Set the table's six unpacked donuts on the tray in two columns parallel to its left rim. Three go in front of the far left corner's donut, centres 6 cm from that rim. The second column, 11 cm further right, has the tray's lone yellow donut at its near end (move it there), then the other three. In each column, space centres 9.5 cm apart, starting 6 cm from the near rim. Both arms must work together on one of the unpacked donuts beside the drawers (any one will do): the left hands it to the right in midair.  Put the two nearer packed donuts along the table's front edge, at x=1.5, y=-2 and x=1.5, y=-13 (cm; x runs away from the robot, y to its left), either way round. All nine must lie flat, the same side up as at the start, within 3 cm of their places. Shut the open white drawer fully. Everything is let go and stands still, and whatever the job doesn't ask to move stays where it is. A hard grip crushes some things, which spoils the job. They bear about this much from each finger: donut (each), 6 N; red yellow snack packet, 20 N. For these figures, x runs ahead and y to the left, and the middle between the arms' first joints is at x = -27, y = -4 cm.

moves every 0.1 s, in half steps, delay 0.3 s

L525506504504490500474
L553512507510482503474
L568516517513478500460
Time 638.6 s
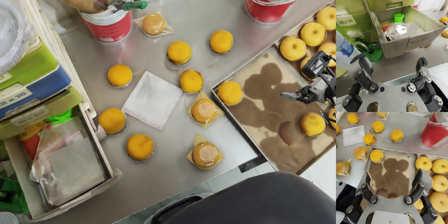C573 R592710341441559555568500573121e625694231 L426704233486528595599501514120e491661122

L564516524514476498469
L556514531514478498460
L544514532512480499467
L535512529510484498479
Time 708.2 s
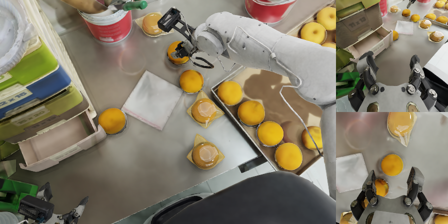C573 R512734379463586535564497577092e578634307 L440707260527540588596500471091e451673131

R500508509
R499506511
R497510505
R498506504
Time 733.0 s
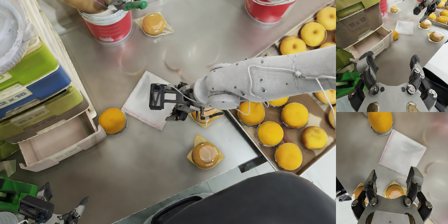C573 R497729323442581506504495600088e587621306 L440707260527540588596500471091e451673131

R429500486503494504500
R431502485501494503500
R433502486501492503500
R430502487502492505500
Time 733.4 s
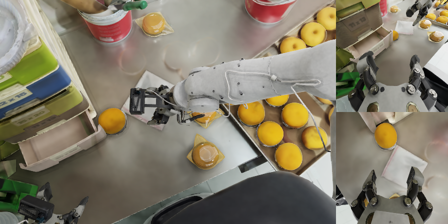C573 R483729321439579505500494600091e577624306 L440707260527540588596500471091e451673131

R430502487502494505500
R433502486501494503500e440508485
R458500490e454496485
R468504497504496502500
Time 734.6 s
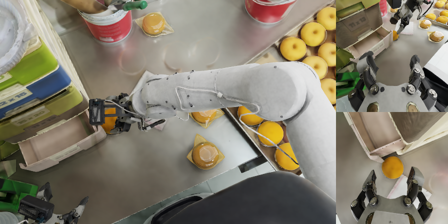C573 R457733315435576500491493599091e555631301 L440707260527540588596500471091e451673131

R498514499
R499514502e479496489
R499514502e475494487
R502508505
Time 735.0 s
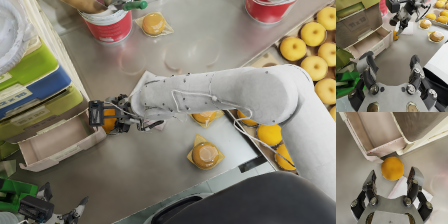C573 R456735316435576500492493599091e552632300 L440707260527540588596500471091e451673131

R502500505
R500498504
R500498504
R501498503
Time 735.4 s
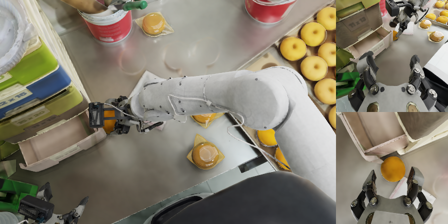C573 R456737315435576500491493599091e549633298 L440707260527540588596500471091e451673131

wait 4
R499516502500496500500
R498532504500494500500
R501542503501492498500
R500542500500492500500
R499540502500492500500
R500540500500492500500e478532482
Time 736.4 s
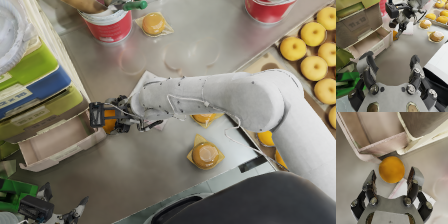C573 R455742316435576498487492599091e548636297 L440707260527540588596500471091e451673131

R500524500500496500495e480516486
R503512499501498498495
R500504500500500500494
R500502500500500500494
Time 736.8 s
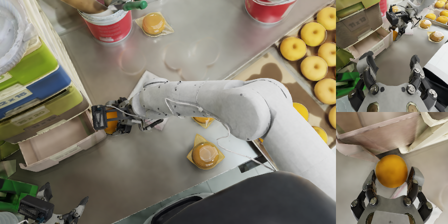C573 R455748316435576495483492598090e545641296 L440707260527540588596500471091e451673131

R501502498500500500494
R501502498500500500494
R501502498498500499494
R501502498498500499494
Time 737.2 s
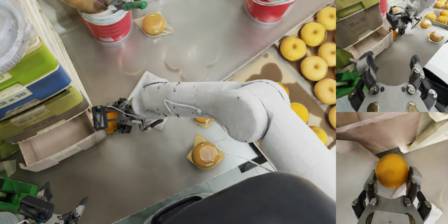C573 R455748317435576495483492598083e544642295 L440707260527540588596500471091e451673131

R500502500501500498495
hold
hold
R500500500500500500507
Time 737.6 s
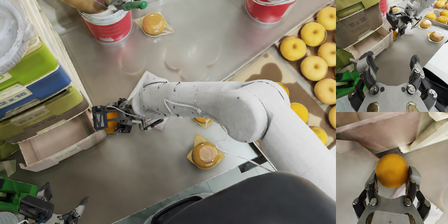C573 R455748316435576495483492598079e544642295 L440707260527540588596500471091e451673131

R507480504
R512460506
R517434515
R518418518
R509444513
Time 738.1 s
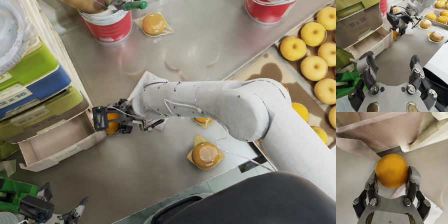C573 R457746316436577494482492598078e546638296 L440707260527540588596500471091e451673131

R498476508
R498494499
R497494501
R496494503
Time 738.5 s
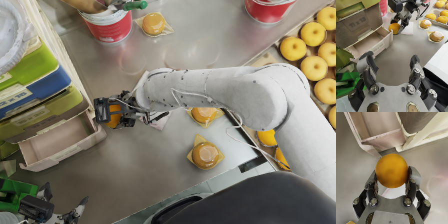C573 R459736318436577495482492598078e549629298 L440707260527540588596500471091e451673131

R496494503
R498496504
R498496504
hold
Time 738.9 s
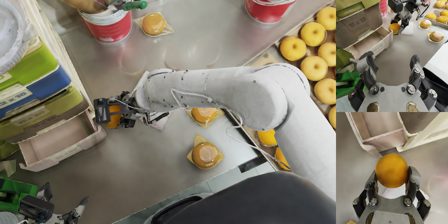C573 R459736318436576495482492598078e549629298 L440707260527540588596500471091e451673131

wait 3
R527500509500506500500
R554500518500512500500
R572502521498516499500
R572502521498516499500
R572502521499514497500
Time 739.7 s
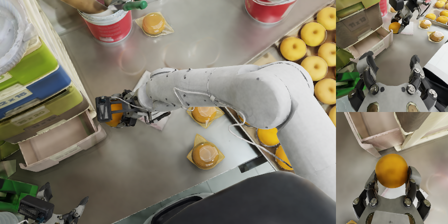C573 R464735320435576498487491599078e552627299 L440707260527540588596500471091e451673131

R572500521501514498500
R572500521500514500500
R571502518498514499500
R572502521499514497500
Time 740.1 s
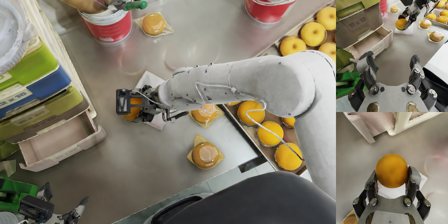C573 R477735325435576505498491600078e561622302 L440707260527540588596500471091e451673131

R570502520499516497500
R572502521500516500500
R571502518500514500500
R573502519499514497500
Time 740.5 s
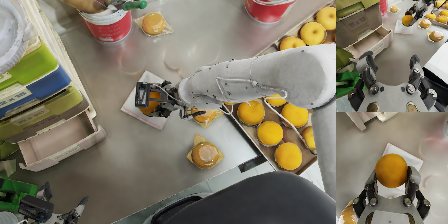C573 R491734330436576512509492599078e569618304 L440707260527540588596500471091e451673131

R570500520498514499500e558496505
R572500521500516500500e563498503
R570502520500516500500
R570502518498514499500
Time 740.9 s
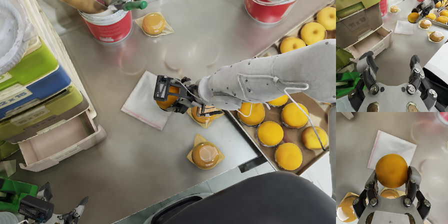C573 R505734335438576518519492598078e578616305 L440707260527540588596500471091e451673131

R570502520499514497500
R570500520501516498500
R570500520500516500500e557500493
R571502518498514499500e558502492
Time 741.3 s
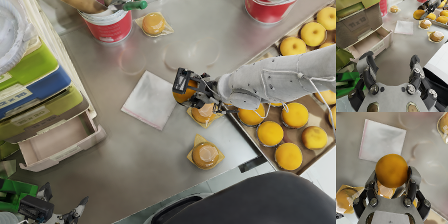C573 R519734339440576525530492595078e589615305 L440707260527540588596500471091e451673131

R572502521498514499500
R569500519500514500500
R571500518500516500500
R571502518500516500500
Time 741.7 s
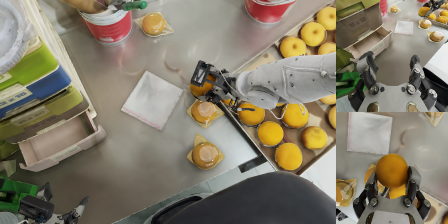C573 R533734344443576531540492591078e599615303 L440707260527540588596500471091e451673131

R570502520500514500500
R569502519499514497500
R570500522499516497500e552506482
R571500523500516500500e556508479
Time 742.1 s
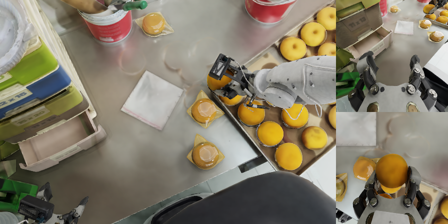C573 R547734349447576538550492586078e608615301 L440707260527540588596500471091e451673131

R571498523502516501500
R570498522500514500500
R570500522500514500500
R570504522501516498500
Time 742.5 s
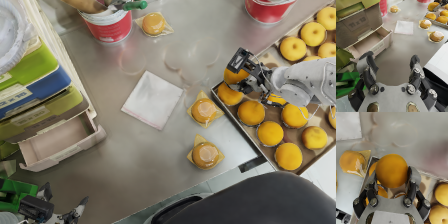C573 R561733353452576543559492580078e616615297 L440707260527540588596500471091e451673131

R565508518498516499500
R547526513498510499500e524526492
R531538509e515536501
R516538499498502499500
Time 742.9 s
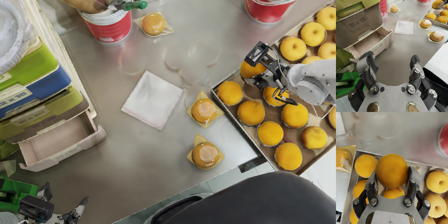C573 R574734358456576548567492573078e621617295 L440707260527540588596500471091e451673131

R508534497
R502530496
R501528494
R500522496
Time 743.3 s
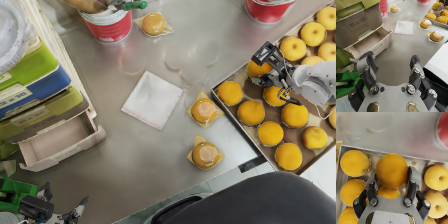C573 R578740360458576549569492572078e623621295 L440707260527540588596500471091e451673131

R502518496
R501516498
R499516497
R500518496
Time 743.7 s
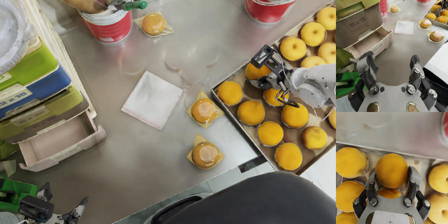C573 R578744359458576549569492572078e622624296 L440707260527540588596500471091e451673131

R500516496
R500510496500500500514
R499504497500500500511
R499504497500500500507
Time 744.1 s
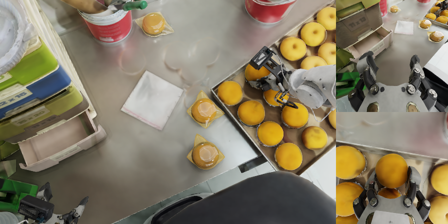C573 R578746359458576549569492572078e621626297 L440707260527540588596500471091e451673131

R500504496
R502504496
R502504496
R502504496
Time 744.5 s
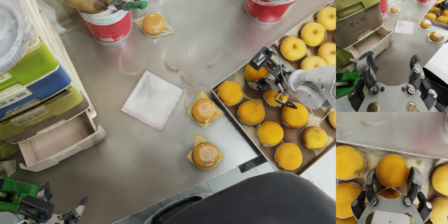C573 R578747359457576550569492572089e621627297 L440707260527540588596500471091e451673131

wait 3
R501466498
R500430500
R491416504
R486424502
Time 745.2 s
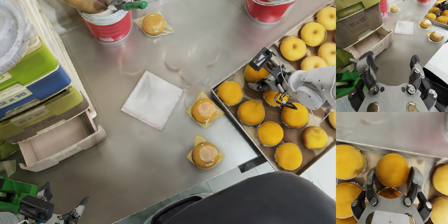C573 R579746358458577548569492572089e622624296 L440707260527540588596500471091e451673131

R480450490499488497500
R474466485498476495500e503478490
R464482477498470495500e496486498
R455490473498468495500
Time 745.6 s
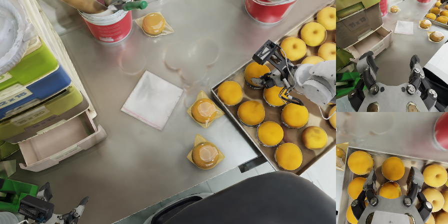C573 R576732357457577547567492574089e625616292 L440707260527540588596500471091e451673131

R450496470496464494500
R449500467496464494500
R453502469499466493500
R451500468497464492500
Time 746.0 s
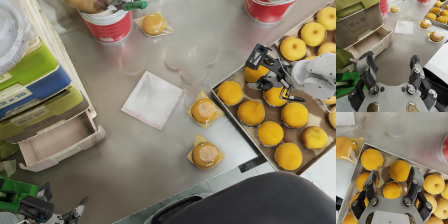C573 R568730351451580534546491588089e622613293 L440707260527540588596500471091e451673131

R450500466497464492500
R453500469497466492500e476500512
R452502467496464494500e476502512
R452500471496464494500
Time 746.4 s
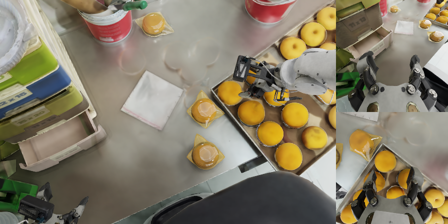C573 R559730344448583520522491597089e615611296 L440707260527540588596500471091e451673131

R450500470497466492505
R450500470499466493505
R452500467496464494500
R454500467496464494500
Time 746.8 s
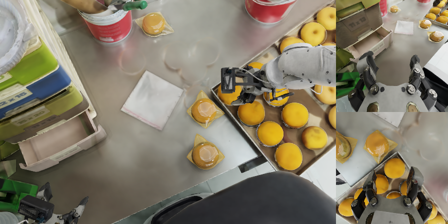C573 R550731337450587504496493600091e608610299 L440707260527540588596500471091e451673131

R453500469499464493500e461506511
R453502469497466492500e463508510
R469500482497480496500
R475506487499480497500
